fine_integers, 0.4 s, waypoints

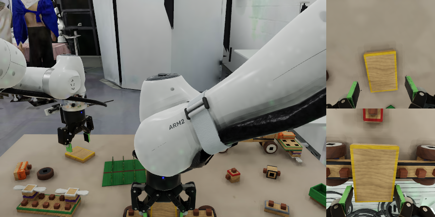R 317 -29 69, 0 0 -100, 0 -100 0, 70. L 708 289 43, 0 0 -100, 87 -49 0, 81. Camera -138 -20 528, 93 -1 -36, -1 -100 0
31742,-2896,6914,31385,-30,67,6994,70788,28922,4267,-27100,-15818,46,8140

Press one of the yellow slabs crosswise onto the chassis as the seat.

33718,-2891,9538,31385,-6,75,7737,70779,28917,4267,-27098,-15825,53,8140
